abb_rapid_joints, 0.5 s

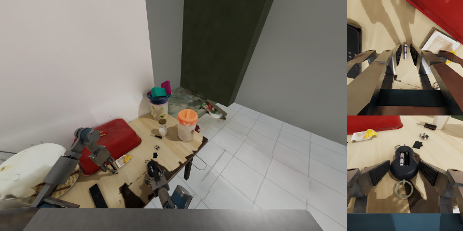R joints 112 -104 -145 -73 -22 50 40, 417 137 19, 73 36 -58, 44 -90 0, 69. L joints -106 -78 103 -99 -25 112 -90, 416 411 16, -4 -13 -99, 95 -32 0, 22. Torso joints 28. Base. Camera 49 1 777, 79 0 -61, 1 -100 0
T_ROB_R: MoveAbsJ [111.7,-103.8,-144.8,-73.0,-22.0,50.4,40.5], vmax, fine, tool0;
T_ROB_R: g_MoveTo 69.1;
T_ROB_L: MoveAbsJ [-106.2,-77.9,102.6,-99.4,-24.9,112.3,-90.2], vmax, fine, tool0;
T_ROB_L: g_MoveTo 22.3;
Set_torso [28.0];
Set_base [0.0,0.0,0.0];

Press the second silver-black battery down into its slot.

T_ROB_R: g_MoveTo 27.7;
T_ROB_L: MoveAbsJ [-106.2,-77.9,102.6,-99.5,-24.9,112.3,-90.3], vmax, fine, tool0;
T_ROB_L: g_MoveTo 0.0;
Set_base [0.0,0.0,0.1];
